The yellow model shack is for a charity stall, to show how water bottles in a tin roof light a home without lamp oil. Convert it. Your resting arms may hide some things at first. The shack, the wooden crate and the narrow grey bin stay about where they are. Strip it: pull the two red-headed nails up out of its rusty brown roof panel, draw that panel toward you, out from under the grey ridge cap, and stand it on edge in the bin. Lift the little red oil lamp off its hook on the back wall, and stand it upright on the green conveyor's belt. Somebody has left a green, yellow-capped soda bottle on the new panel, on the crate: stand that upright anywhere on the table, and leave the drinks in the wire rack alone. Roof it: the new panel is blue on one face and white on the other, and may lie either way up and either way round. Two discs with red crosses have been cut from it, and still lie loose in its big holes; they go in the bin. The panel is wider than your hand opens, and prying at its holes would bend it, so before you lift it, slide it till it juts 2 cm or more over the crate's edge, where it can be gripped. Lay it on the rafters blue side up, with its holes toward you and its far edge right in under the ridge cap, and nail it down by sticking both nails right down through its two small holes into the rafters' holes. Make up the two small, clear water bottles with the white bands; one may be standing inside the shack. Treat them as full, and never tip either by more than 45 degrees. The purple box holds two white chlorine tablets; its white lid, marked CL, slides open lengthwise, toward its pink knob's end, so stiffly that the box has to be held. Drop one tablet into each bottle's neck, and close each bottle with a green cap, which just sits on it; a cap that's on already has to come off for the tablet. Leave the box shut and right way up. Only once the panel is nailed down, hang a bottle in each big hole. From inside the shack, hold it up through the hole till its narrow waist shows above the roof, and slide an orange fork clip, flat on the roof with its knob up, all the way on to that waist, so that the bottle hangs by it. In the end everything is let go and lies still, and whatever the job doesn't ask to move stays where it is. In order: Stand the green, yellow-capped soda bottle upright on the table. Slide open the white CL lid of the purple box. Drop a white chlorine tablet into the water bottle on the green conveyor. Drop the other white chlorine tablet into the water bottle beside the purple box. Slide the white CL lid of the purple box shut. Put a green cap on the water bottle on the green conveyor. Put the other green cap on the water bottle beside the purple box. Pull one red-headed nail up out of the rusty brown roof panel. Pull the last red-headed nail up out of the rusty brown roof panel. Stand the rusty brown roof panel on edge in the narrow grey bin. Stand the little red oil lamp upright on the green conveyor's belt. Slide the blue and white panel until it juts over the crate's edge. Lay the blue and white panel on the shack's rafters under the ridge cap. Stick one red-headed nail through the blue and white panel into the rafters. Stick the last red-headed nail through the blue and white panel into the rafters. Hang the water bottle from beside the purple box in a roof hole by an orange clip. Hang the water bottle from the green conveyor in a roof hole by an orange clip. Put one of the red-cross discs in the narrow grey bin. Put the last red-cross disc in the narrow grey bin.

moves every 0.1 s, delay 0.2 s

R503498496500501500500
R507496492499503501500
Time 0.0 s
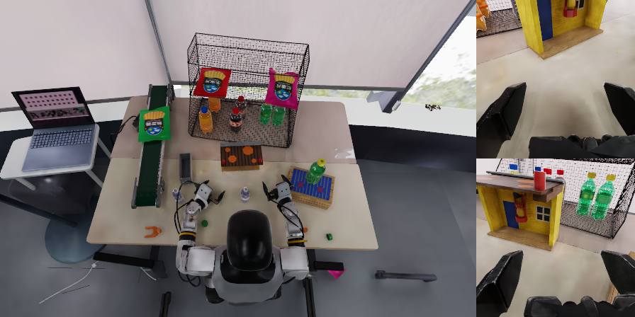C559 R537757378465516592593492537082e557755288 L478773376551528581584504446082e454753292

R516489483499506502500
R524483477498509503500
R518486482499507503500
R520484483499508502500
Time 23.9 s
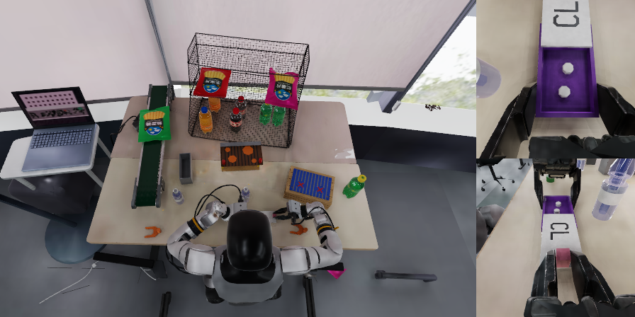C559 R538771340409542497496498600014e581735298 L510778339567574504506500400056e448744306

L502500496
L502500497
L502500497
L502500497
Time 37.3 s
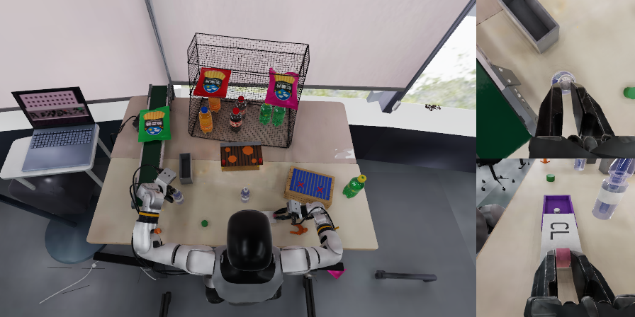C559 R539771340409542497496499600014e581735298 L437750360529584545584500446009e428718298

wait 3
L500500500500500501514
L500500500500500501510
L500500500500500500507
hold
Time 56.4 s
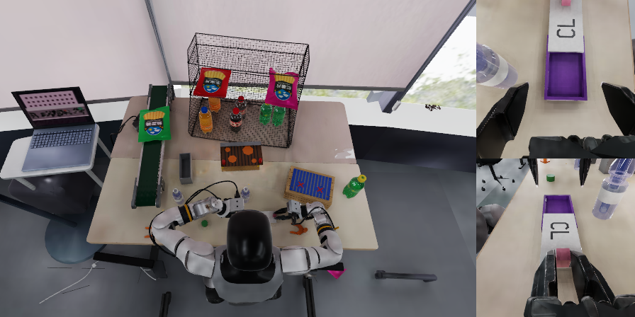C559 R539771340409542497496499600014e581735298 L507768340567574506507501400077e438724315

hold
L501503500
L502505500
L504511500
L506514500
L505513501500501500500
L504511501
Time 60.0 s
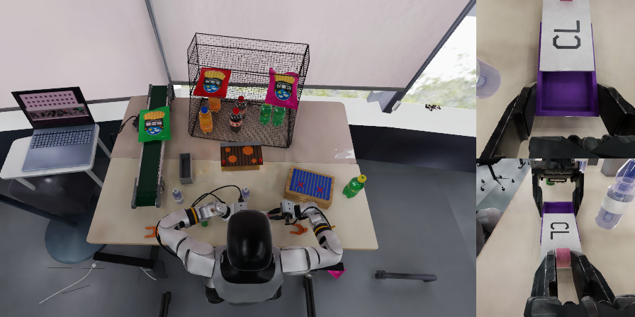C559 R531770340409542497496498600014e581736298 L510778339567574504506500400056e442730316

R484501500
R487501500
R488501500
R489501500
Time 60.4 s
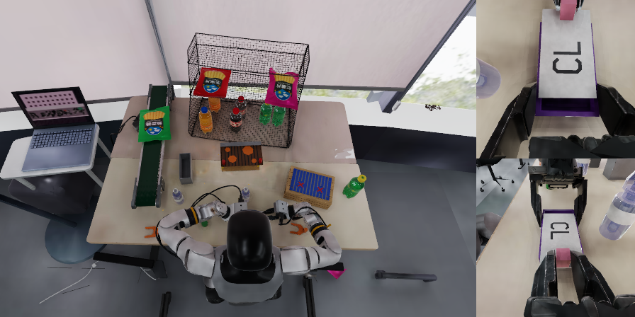C559 R525770340409542496495498600014e581736299 L510778339567574504506500400056e442730316

R491501500
R491501500
R491501500
R493501500
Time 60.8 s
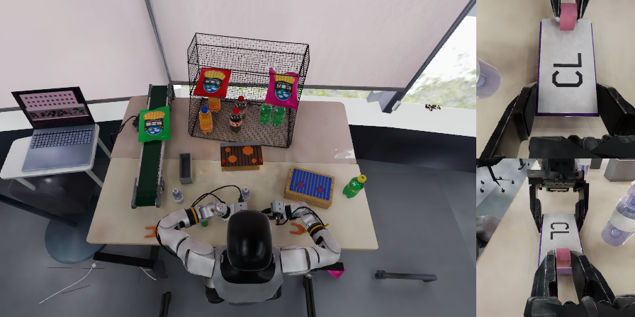C559 R522770339409542496495498600014e580737299 L510778339567574504506500400056e442730316

R494501500
R495501500
R495501500
R495501500
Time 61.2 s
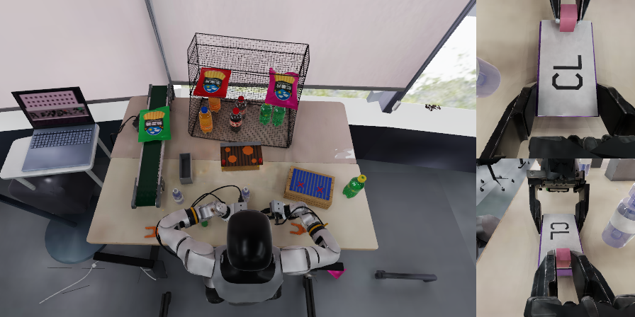C559 R522770339410543496495499600014e580737299 L510778339567574504506500400056e442730316

R495501500
R495501500
R495501500
R495501500
R495501500
R495501500
R495501500
R495501500
R495501499 L500499499500501499490
R494501498
R494501496500503501490 L500499497500503499490
R494501494500504501490 L499499495500504499490
R494501492499505501490 L498499494500506500490
R495501491499505501490 L499499493500506500490
R495501491499505501490 L499499493500506500490
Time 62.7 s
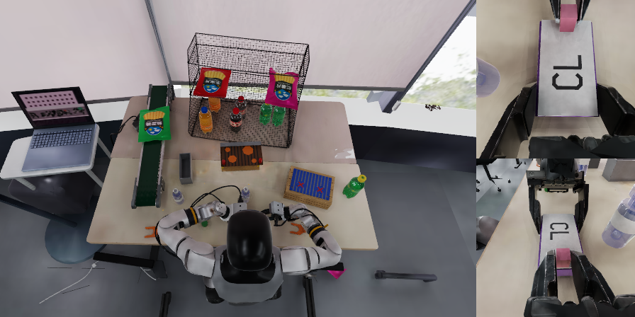C559 R521770339409543500499498600014e581736297 L510778339567574503504501400056e442729315

R496501492499504500490 L499499494499506499490
R496501494499503500490 L499499495500505499490
R497501495 L500499497500503499490
R497501496 L500499497
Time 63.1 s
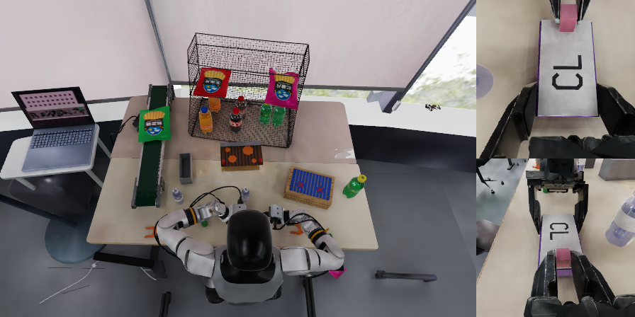C559 R521770336409542505504498600014e582736294 L509778337567574499498501400056e441729315

R498501497 L501499498
R498501498 L501499498
R498501498 L501499498
R498501498 L501499498
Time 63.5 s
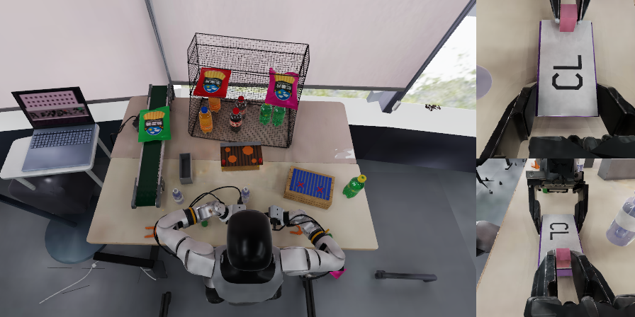C559 R520770336410542506505498600014e583736293 L509778337567574498497501400056e441729315

R498501498 L501499498
R498501498 L501499498
R498501498
R498501498
R498501498
R498501498
R498501498
R498501498
R498501498500500500516 L501499500500501500516
R498501498500500500516 L500500500500501500516
R499500499500500501513 L499501501500500501514
R499497501 L491507505499496505500
R500497501 L492506505499497504500
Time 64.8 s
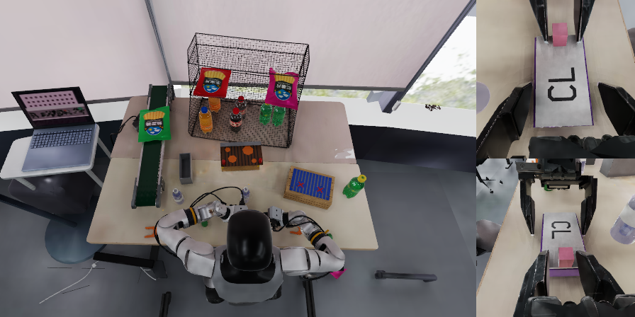C559 R520771335410543505506499600028e582736293 L511776335570571496493501400070e441729316

R500498501 L495504504500498502500
R500499501 L497502502
R501499501
hold
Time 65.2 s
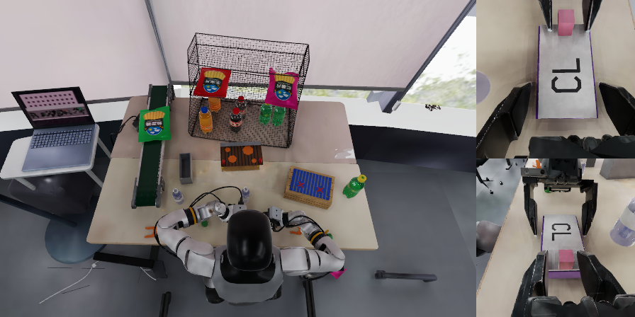C559 R520771335410542506505498600029e582736293 L509778336568574497495500400071e441729315

hold
hold
hold
R502499501 L500498500
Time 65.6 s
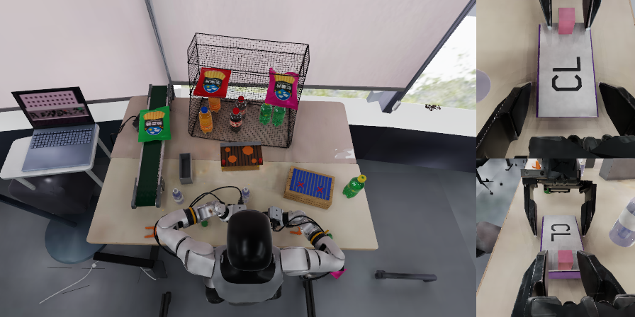C559 R520771335409542506506498600029e583736293 L509778336568574497495500400071e441728315

R503497500 L500496500
R505494500 L500490500
R507490499 L501486500
R509486497500501500500 L500481501
R511484496 L499479500
R515481490499506499500 L493475500499498501486
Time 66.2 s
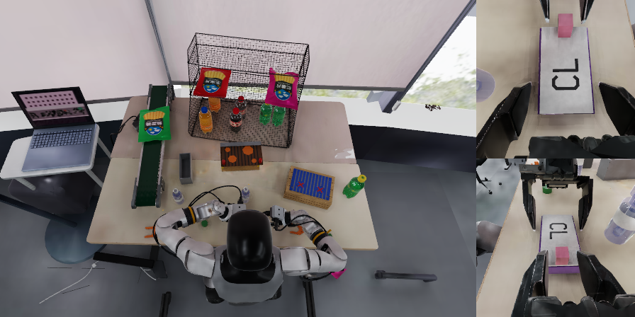C559 R522769335410543507506498600029e584733292 L509775336567574497495501400071e440727315

R518478486498509498500 L489473498499497501486
R520475481497513497500 L479478498499494502481
R519472481499515498500 L473484497499493502488
R513475485500512500500 L477489497499494501494
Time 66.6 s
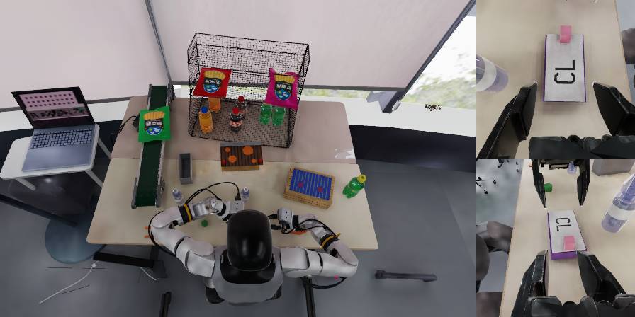C559 R530764330413547512515502599029e589723286 L505767337566575500499501400056e437721314

R511471490503511501500 L475495496500494501500
R513472490503512500500 L470500496500493501500
R514473490503512498500e491482457 L466503497500492502500
R517467498508512496505 L467503498500493502500
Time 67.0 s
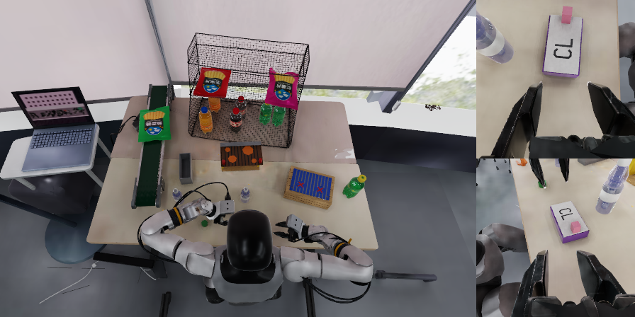C559 R537759321418553523532509594029e590704278 L494765335563578505508500400047e431715307

R519476488503510493505 L465504499501492502500
R519481481498510494500 L463505500501492502500
R522484480497511494500 L462505501501491503500
R525485479496514494500 L461506502501491504500
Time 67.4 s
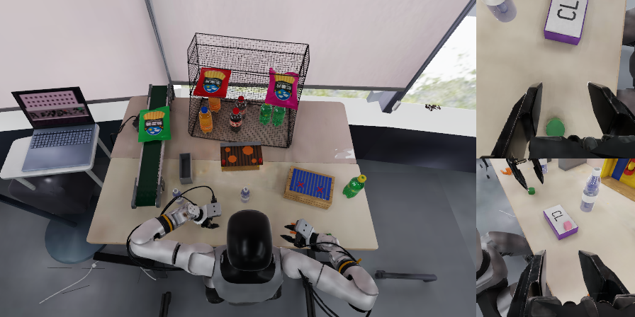C559 R544749318425553539548505587033e585698262 L481767333559580511519499402047e427709298

R522488484497512496500 L467506500500493503500
R526497489496513496500 L475505500501495502500
R533506493495515496500 L480504500501496502500
R530508495495514497500 L485504500500497502500
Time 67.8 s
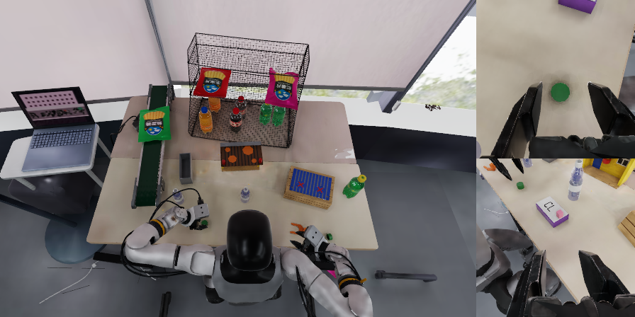C559 R552744312435559547561504579034e576692250 L469769333555582517528501404047e427703293

R531514498495514497500 L491503500
R534520500495515497500 L495502500
R537524501494516496500 L496502499
R539525501493517496500 L495502499
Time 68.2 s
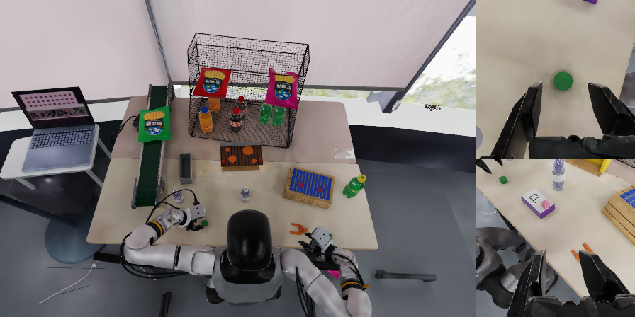C559 R561746312444562554571503570034e574692249 L466769333554582518530501405047e427702292

R540526500493517496500 L495502500
R539525500494517497500 L496501500
R539525499494517496500 L498501500
R540526499493517496500
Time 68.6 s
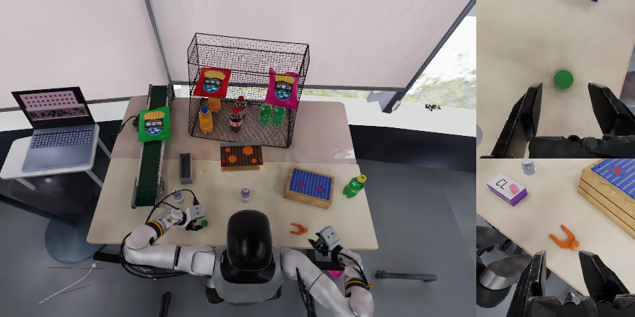C559 R572753315456567560582502558034e578696251 L465770333554582519531501405047e427702292

R539525498493517496500
R527519495494512498500e503510501
R523516494495510498500e502509500
R522515495495509498500
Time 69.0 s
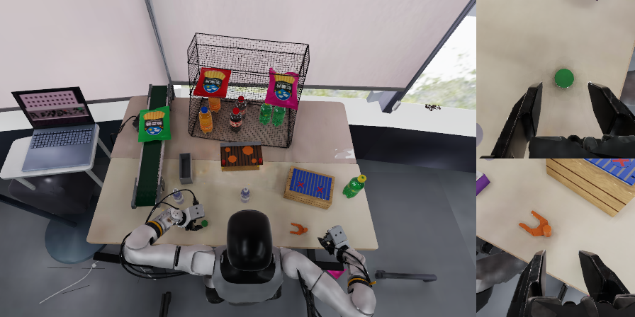C559 R584760318469570564590500543034e581700253 L465770333553582519531501405047e427702292

R522517493494509498500
R520514494495508498500
R517512494496508498500
R514510494496506498500
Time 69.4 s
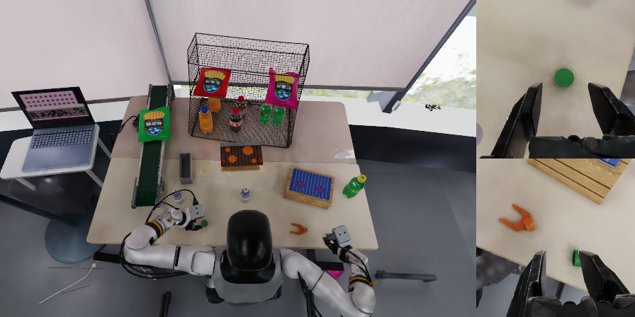C559 R590764319476572565593500536034e582703254 L465770333553583519531501405047e427702292

R512510493496506499500
R511509494496505499500
R511509494497505499500
R512508495497505499500
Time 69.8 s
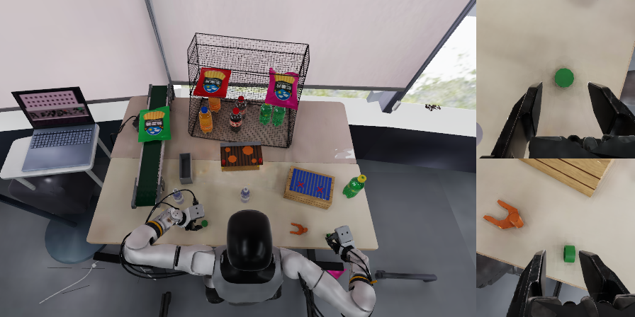C559 R593766319480574565595499531034e583704255 L465770333553583519531501405047e427702292

R510507494497504499500
R507506493497503499500
R504504493497502500500
R504504493497502500500
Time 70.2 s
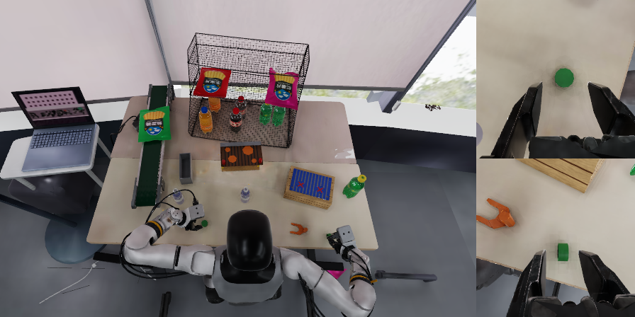C559 R596767319483574565596499528034e583705256 L465770333553583519531501405047e427702292

R504503493498502500500
R504503494
R503503495
R502502496
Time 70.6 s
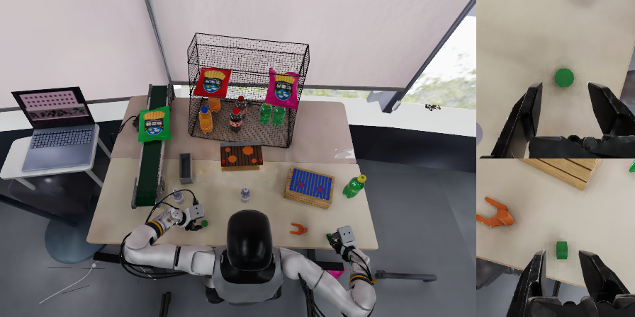C559 R596768319483575564596499526034e583705256 L465770333553583519531501405047e427702292

R501501497
hold
hold
hold
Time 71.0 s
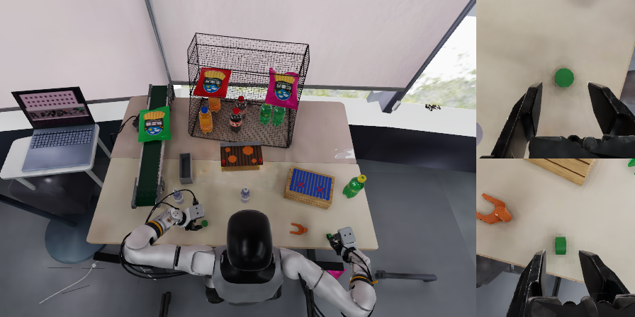C559 R597768318484576564597499525034e583705256 L465770333553583519531501405047e427702292

hold
L501502500
L502504500
L504509501
L506513501
L504510501
L503509501
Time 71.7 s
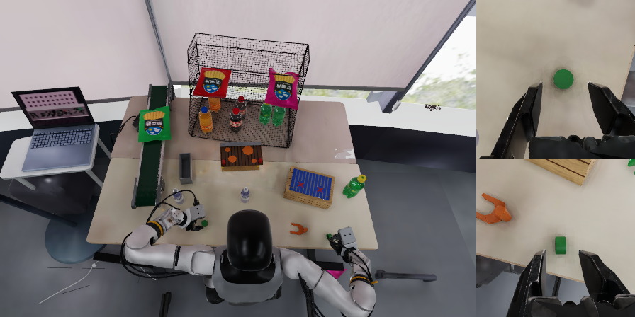C559 R597768318484576564597499525034e583705256 L466772333554582518531501405047e426703292

L503509501
L504510501
L502508501
L502507501
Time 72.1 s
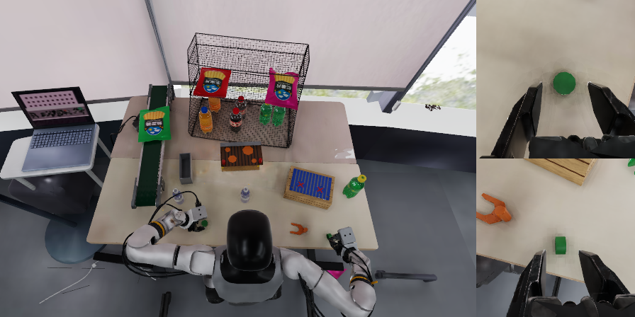C559 R597768318484576564597499525034e583705256 L467775333553583518531501405047e426707293

L503508501
L503507501
L503506500
L502504500
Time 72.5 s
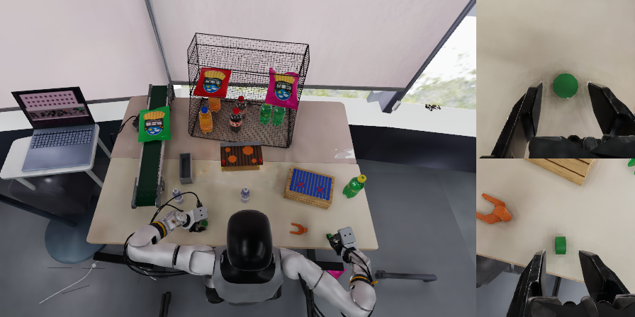C559 R597768318484576564597499525034e583705256 L468778334553583518531501405047e426709294

L502503500
L502501500
hold
hold
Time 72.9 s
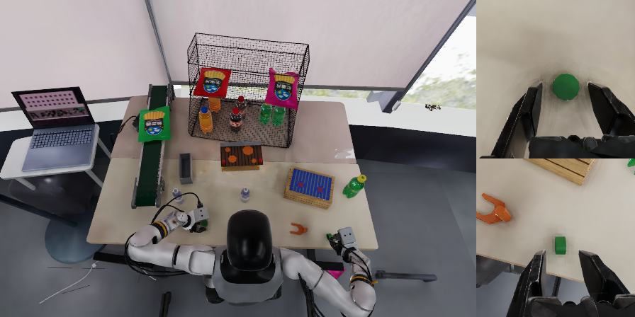C559 R597768318484576564597499525034e583705256 L468779334553583518531501405047e426710295

L502500500500500499460
L502500500500500499460
L501500500500500499467
L501500500500500499475
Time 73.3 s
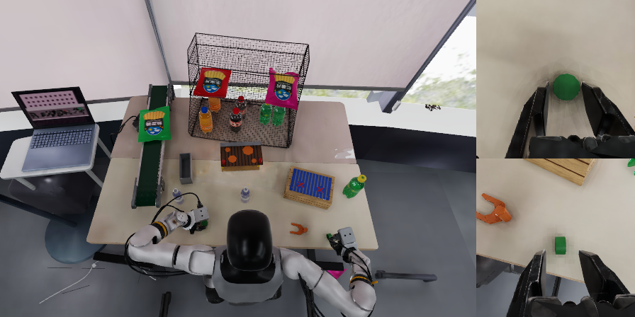C559 R597768318484576564597499525034e583705256 L468779334553583518531501405029e426710295

L501500500500500499475
L500500500500500500475
hold
hold
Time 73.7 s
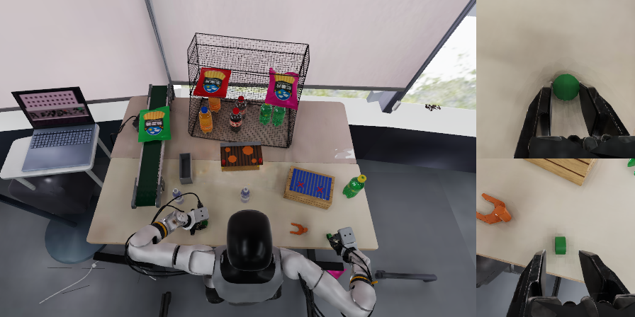C559 R597768318484576564597499525034e583705256 L468779334553583518531501405026e426710295

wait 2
L500498500
L500497500
L500493500
L499489501
L498484502501499499490
L498482503501498498490
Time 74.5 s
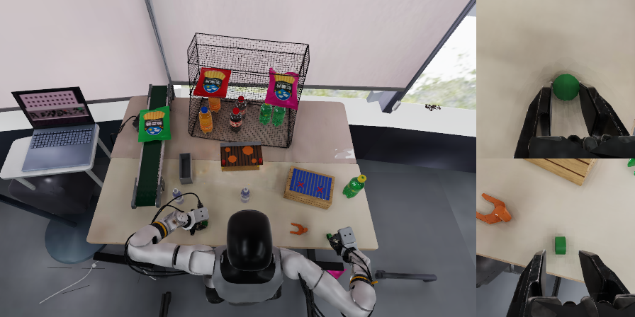C559 R597768318484576564597499525034e583705256 L468779333553583518531501405026e426709294

L491479507503494496490
L486476510504491494490
L476473515506487491490
L472471518508484488490
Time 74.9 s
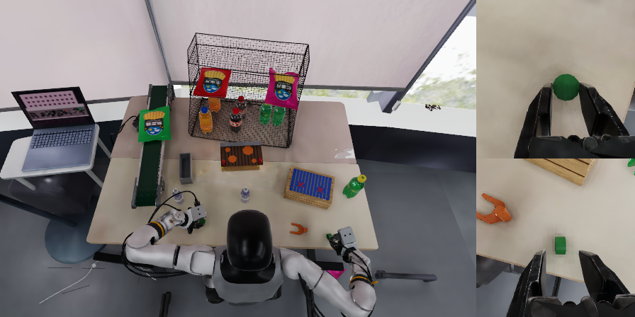C559 R597768318484576564597499525034e583705256 L466773334553582521535502406026e426704292

L467470520509482488490
L466470520510482488490
L465470520510481488490
L462470520509481488490
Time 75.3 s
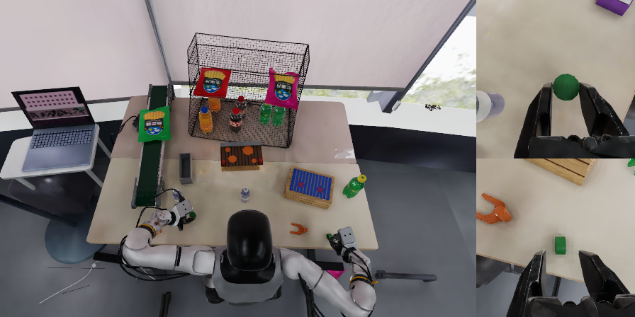C559 R597768318484576564597499525034e583705256 L456764339557573537551504414026e427698289

L460470520509480489490
L459470520509480489490
L461471518509481490490
L462473517508482491490
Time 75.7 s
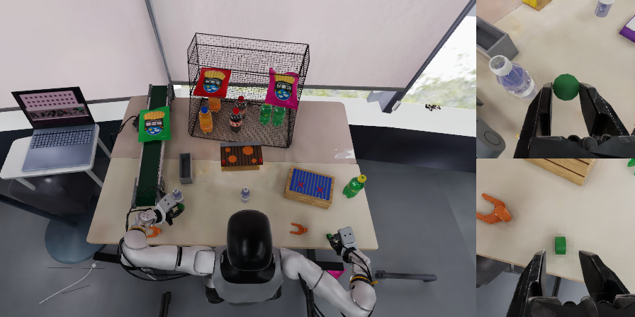C559 R597768318484576564597499525034e583705256 L444755345557560556569502428026e428695288

L470479513506486494490
L476483509505490496490
L485490505503494499490
L490493503502496501490
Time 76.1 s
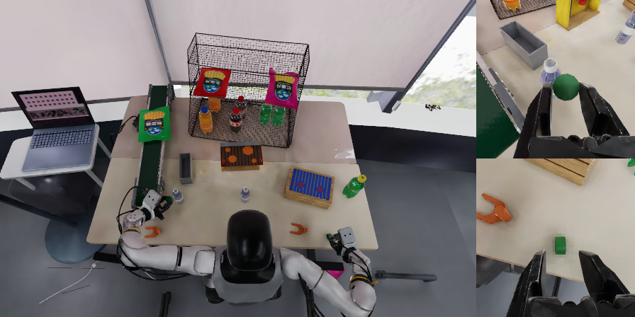C559 R597768318484576564597499525034e583705256 L434748349552550570581499441026e428695288

L494496502
L495496502
L495496502
L495496501
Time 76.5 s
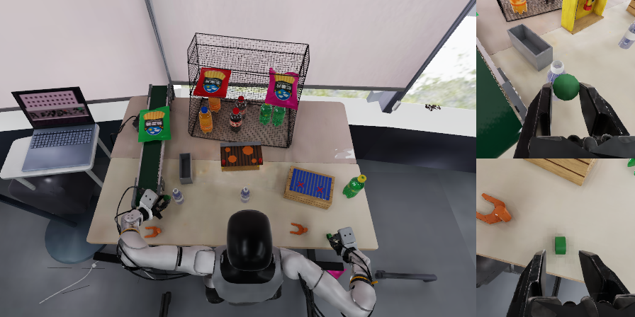C559 R597768318484576564597499525034e583705256 L433746350550548572582499443026e428695288

L496497501
L497498501
L498499501
L498499500
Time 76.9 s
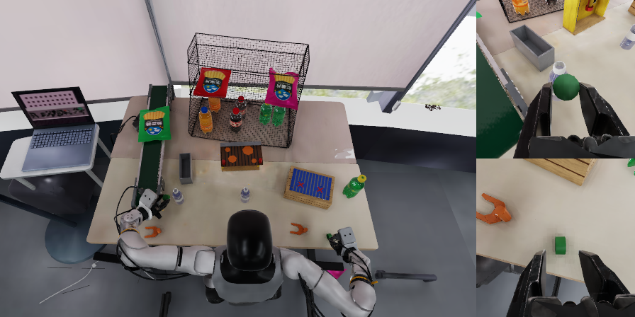C559 R597768318484576564597499525034e583705256 L432746350549548572583499444026e428695288

hold
hold
hold
hold
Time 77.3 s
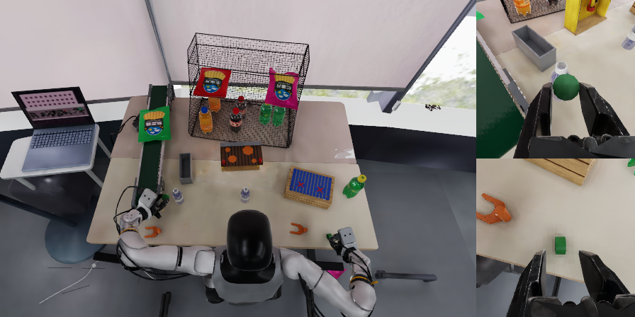C559 R597768318484576564597499525034e583705256 L431745350549548573583500444026e428695288

L501501502
L502502503
L504503507501501500490
L508506509
L510508512501502501490
L509507512
L508506509501502501490
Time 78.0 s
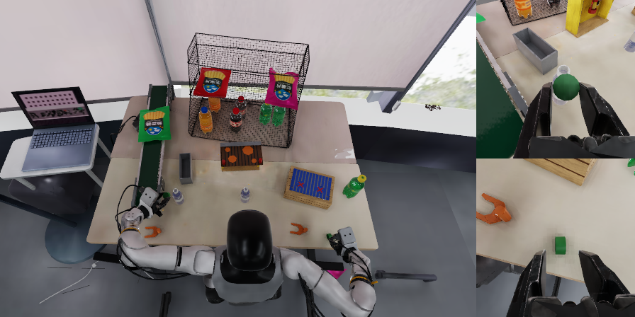C559 R597768318484576564597499525034e583705256 L432746353548547574583501445026e428696288

L507505507
L507505507501501501490
L507505508
L506504506
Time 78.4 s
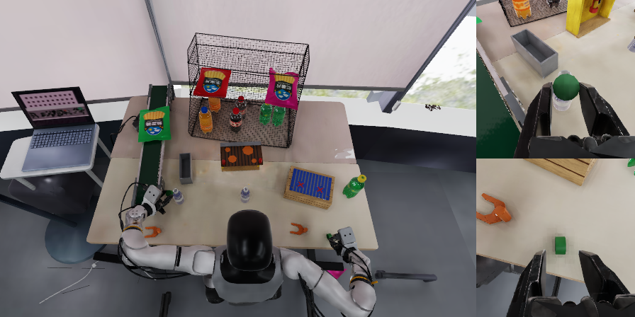C559 R597768318484576564597499525034e583705256 L434748356548547574583502444026e427699289

L507504505501502500490
L506505505
L505504504
L504502503
